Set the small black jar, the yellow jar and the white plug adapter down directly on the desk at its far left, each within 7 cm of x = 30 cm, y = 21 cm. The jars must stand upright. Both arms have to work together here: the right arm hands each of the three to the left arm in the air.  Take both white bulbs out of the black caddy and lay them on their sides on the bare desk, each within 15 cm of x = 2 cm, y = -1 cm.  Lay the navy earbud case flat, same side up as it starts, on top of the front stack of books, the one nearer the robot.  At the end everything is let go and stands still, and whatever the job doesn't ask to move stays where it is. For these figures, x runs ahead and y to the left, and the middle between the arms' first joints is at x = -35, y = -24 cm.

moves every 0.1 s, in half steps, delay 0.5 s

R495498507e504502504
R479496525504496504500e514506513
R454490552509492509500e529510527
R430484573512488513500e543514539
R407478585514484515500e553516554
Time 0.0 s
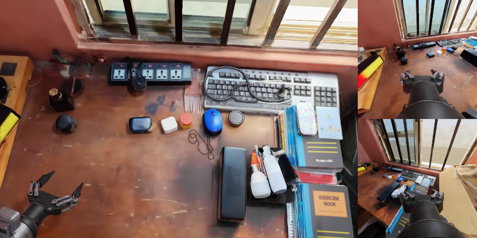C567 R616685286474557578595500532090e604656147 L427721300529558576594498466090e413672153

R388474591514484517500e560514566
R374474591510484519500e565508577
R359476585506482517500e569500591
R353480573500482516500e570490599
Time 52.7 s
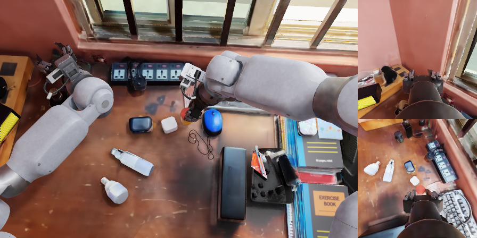C567 R509725350473595512539500592040e577599291 L401705395438531572576500566063e394680270

hold
hold
L524498501502506502500e500500500
L591494502505526507500e496496498
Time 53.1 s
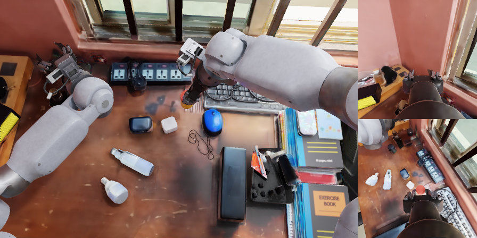C567 R509715356474595515549499587040e576592289 L401705395438531572576500566063e394680270

L682496491505552511500e490490497
L757506456505574511500e483484496
L799520403503588510500e479480494
L806538342496592504500e479480492
L678528389496554500500e488488497
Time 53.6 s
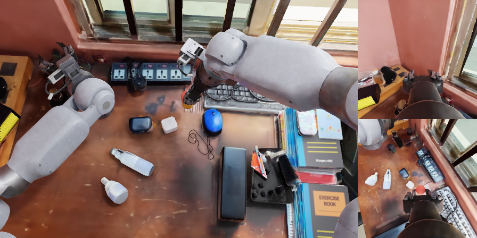C567 R509715356474595515549499587040e576592289 L408704396443529577580501560063e393679270

L654526370494548497500e490488497
L675522325491560495500e485484496
L671528303485560494500e487486493
L592510373491536495500e489490495
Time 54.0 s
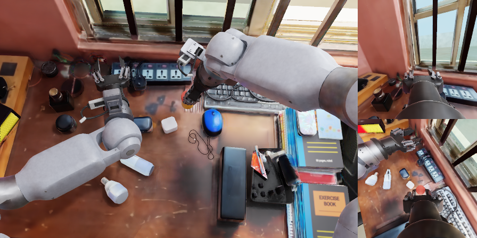C567 R509715356474595515549499587040e576592289 L458707383486524596599506513063e391677269

L534500448498514496500e494494499
L503500492
hold
hold
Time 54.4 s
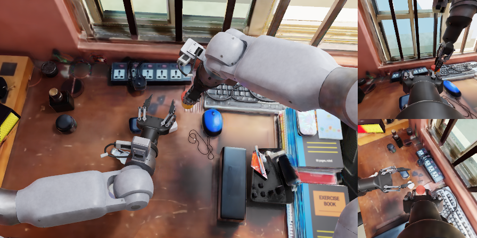C567 R509715356474595515549499587040e576592289 L495712352526529592596503472063e388674268

hold
L509510527
L520520548
L515516547
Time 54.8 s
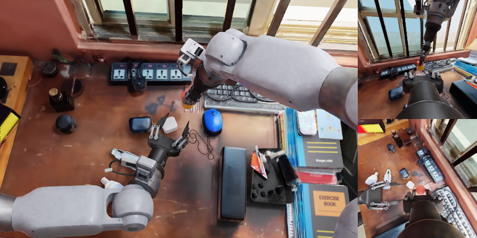C567 R509715356474595515549499587040e576592289 L503713341537530588592500461063e388674269

L511512541
L511510539
L510508535
L507508527
L506508521
L504504520
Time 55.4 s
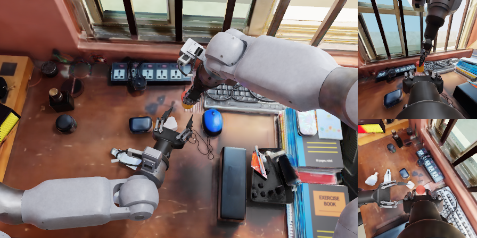C567 R509715356474595515549499587040e576592289 L506716348537530588592500461063e391675271

L504502518
L504502516
L504504514
L504504514
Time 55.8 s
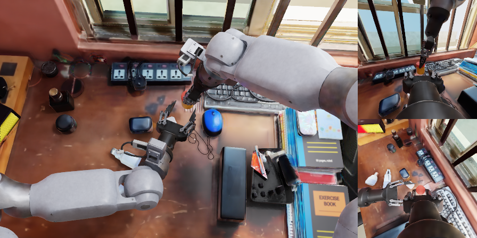C567 R509715356474595515549499587040e576592289 L508718353537530588592500461063e394676274

L503502512
L501500508498500500462
L500500504498500500462
L500498504500500500474
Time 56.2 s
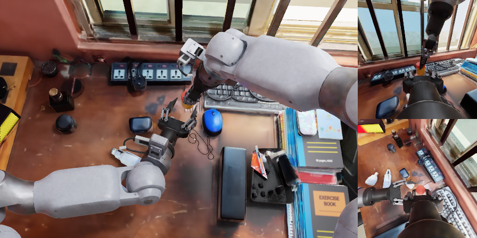C567 R509715356474595515549499587040e576592289 L509719356537530588592500461063e395676275

L498498502500500500487
L498498502500498500487
L498498502500498500487
hold
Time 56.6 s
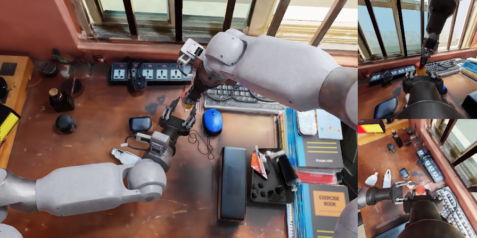C567 R509715356474595515549499587040e576592289 L510720358537531588592500461045e396676275

hold
hold
hold
R500500500500500500514
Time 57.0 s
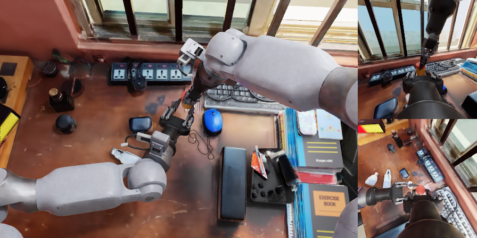C567 R509715356474595515549499587040e576592289 L510720358537531588592500461038e396676275

R500500500500500500513
R500500500500500500510
L502504498
L502504498
L502502498
hold
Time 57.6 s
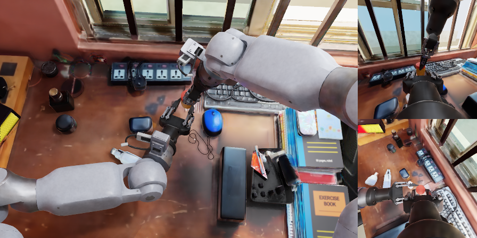C567 R509715356474595515549499587046e576592289 L510719358536531588592500462039e396676276

R506480497
R511458493
R521424494500500500516
R525404489500500500516e496424448
R516436498502500502511e488444463
R508480503
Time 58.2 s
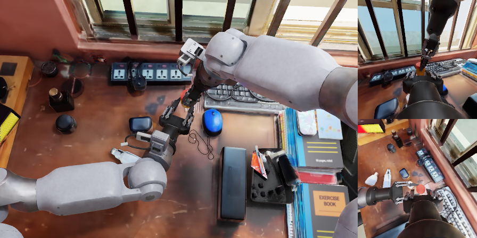C567 R509714355474596515549500587051e576590287 L510719358536531588592500462039e396676276

R504504496
R500500498
hold
hold
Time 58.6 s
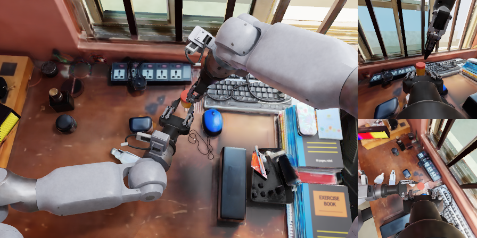C567 R512699354473595515549500587066e577582282 L510719358536531588592500462039e396676276

hold
L488502516500496500490e500500500
L450502558502482502490e504502504
L394500613506460503490e511506507
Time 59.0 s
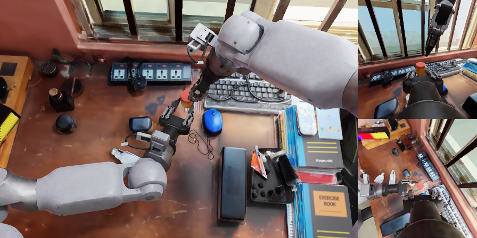C567 R513699354474595515549500587067e577580281 L510719358536531588592500462039e397676276

L342498649508442503490e517510508
L299498658506432501490e521512510
L261498644506422499490e521512510
L239504613504418500490e523512509
L241514572500418498490e523512509
L258520534498422496490e523512507
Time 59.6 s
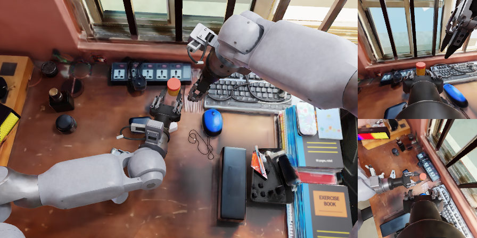C567 R513699354474595515549500587067e577580281 L491720377513529595599502486039e399677277

L297524503495434494490e521510506
L348524487495450494490e513508505
L410516486498470496490e508504503
L465508492500488498490e504502502
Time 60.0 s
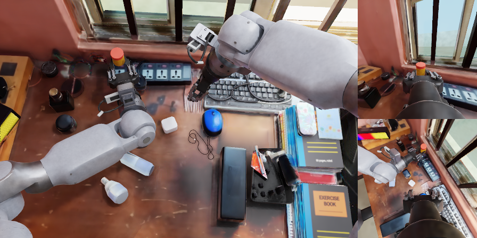C567 R513699354474595515549500587067e577580281 L440721400460527588591501542039e403680279

L494504497
hold
hold
hold
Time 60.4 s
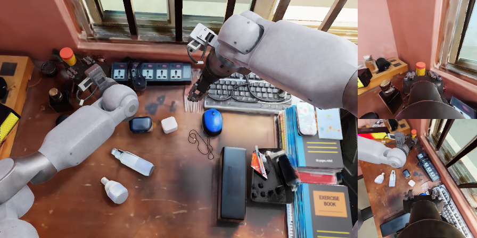C567 R513699354474595515549500587067e577580281 L408724399432530567570500571039e406681280

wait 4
L491528507
L482556514498498500490
L477562511
L481556510
L483558512
L489548505
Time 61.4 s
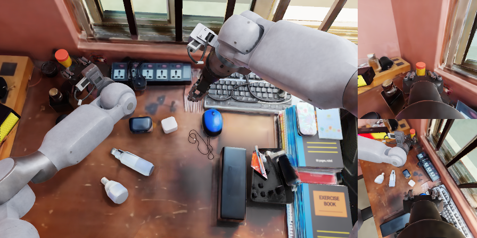C567 R513699354474595515549500587067e577580281 L408726399432530566569499572039e407682280

L492536499
L498516500500500500514
L500504500500500500513
L500502500500500500510
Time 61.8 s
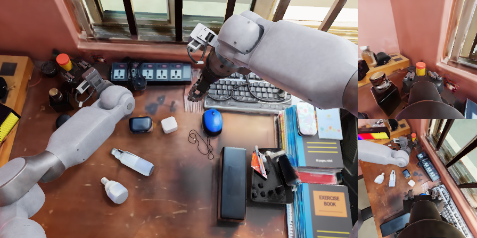C567 R513699354474595515549500587067e577580281 L404739402431531566569499572039e412685281

hold
hold
hold
hold
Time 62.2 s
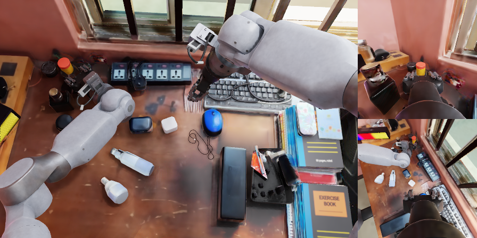C567 R513699354474595515549500587067e577580281 L403743402431531565568500573048e414686281

L502476500
L502450500
L508412499500504500512
L516390498502508500512e452478485
L533384492504516500507e447480478
L546392483502520498500
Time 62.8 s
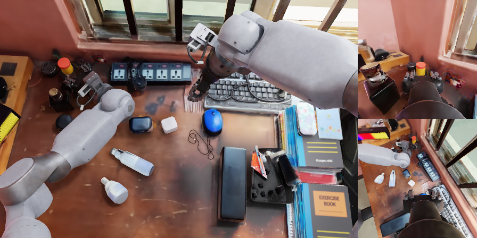C567 R513699354474595515549500587067e577580281 L403743402431531565568500573050e414686281

L531438488500512498500
L514474498
L502496500
hold
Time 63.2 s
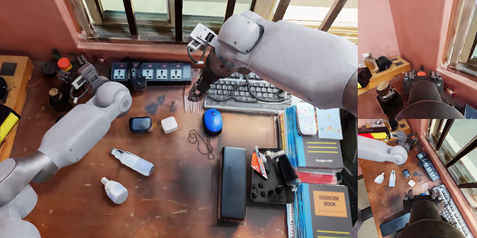C567 R513699354474595515549500587067e577580281 L406723401434531568572501569061e405682279

hold
hold
hold
R498504502502500500500e498502502
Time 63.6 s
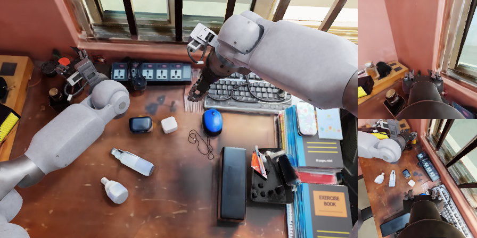C567 R513699354474595515549500587067e577581281 L409716399438531572576501565061e400679277

R497516506506498499500e501506506
R495534509508496499500e503516512
R491550511512494501500e506526517
R483560514516492502500e506532521
R477568511519492504500e509540525
R469574510521492508500e511548527
R460574505523494511500e511554527
R453570497524496515500e511558527
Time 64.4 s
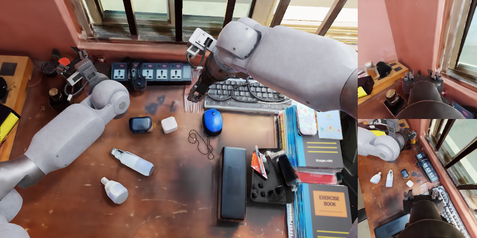C567 R512705357473594521547493588067e577584283 L409715399438531572576501565061e400679277

R446562488524498519500e511562527
R444554482525502523500e513568525
R443544474523506526500e513572523
R450534466519512528500e512572521
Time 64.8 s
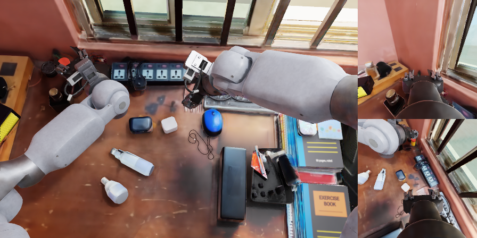C567 R506718361467587536543480588067e579593288 L409715399438531572576501565061e400679277

R457522461518516532500e512572517
R468516453514520533500e514574513
R482514450510524531500e513572509
R492508451506526532500e511570507
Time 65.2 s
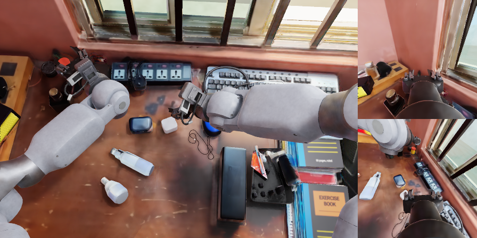C567 R495728360455571554549469582067e582606292 L409715399438531572576500565061e400679277

R506508449501528530500e510564503
R517508452499530528500e510560501
R523512451495530525500e508556499
R527516453492526521500e508550497
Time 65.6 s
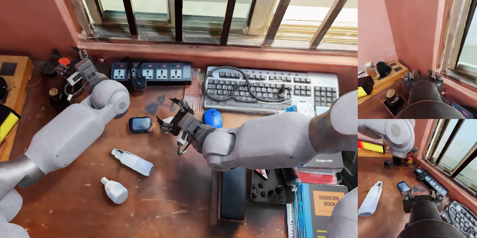C567 R489730354450551570568473569067e584620295 L409715399438531572576500565061e400679277

R525514459494524519500e507542495
R524514465494520515500e504536496
R517512472493514511500e504524498
R510506485496508504500e502514498
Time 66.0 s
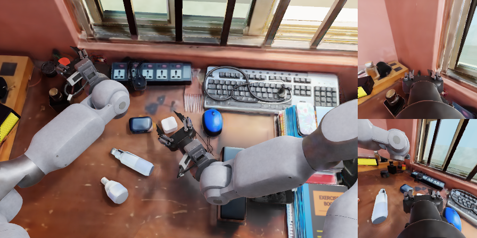C567 R493731345457541581585488551067e586632296 L409715399438531572576500565061e400679277

R503504494e500508500
hold
hold
hold
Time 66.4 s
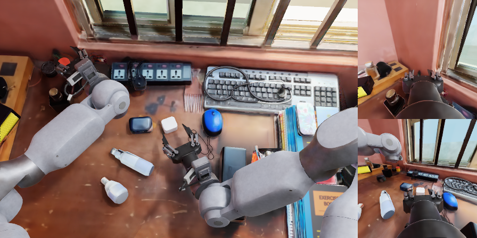C567 R498733338465540585592500538067e587639295 L409715399438531572576500565061e400679277

hold
R497510506
R493518513
R492522519e513540488
R492522519500502500500e517544486
R496524521
R490522519
